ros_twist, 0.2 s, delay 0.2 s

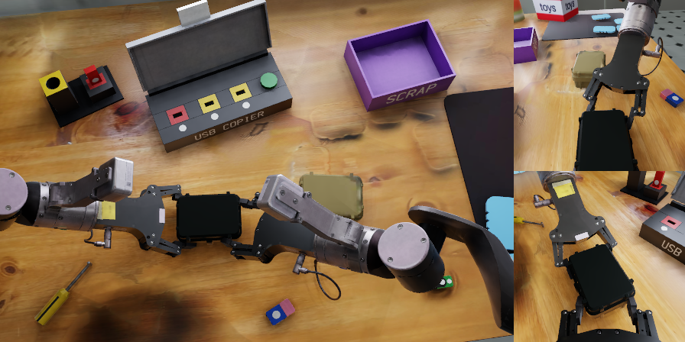R 344 25 33, 35 79 -51, 91 -42 -1, 56. L 356 107 18, 0 -84 -54, -100 0 -1, 62. Camera 125 14 812, 36 -2 -93, -5 -100 0

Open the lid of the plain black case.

right_twist: {linear: {x: 0.017, y: 0.000, z: 0.066}, angular: {x: 0.00, y: 0.00, z: 0.00}}
right_gripper: {position: 0.055}
left_twist: {linear: {x: -0.002, y: -0.001, z: 0.000}, angular: {x: 0.00, y: 0.00, z: 0.00}}
left_gripper: {position: 0.047}
